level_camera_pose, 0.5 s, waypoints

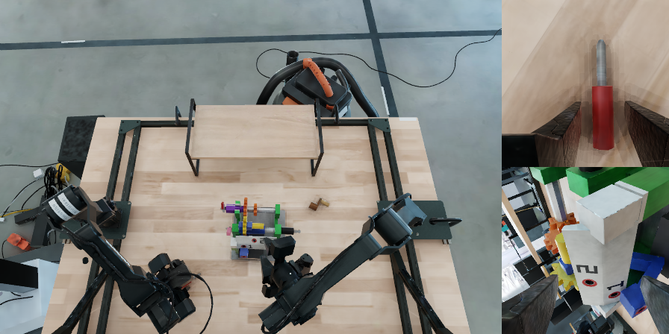R 19 909 177, -45 48 75, -14 79 -60, 60. L -223 1024 99, 31 93 21, 54 1 -84, 31. Camera 1042, -2 90 43, 100 2 0
R505727294455548575486579440060 L444756275531593521554501416031

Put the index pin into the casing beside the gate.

R509724297458556572457557430060 L444757275531593521554501416002
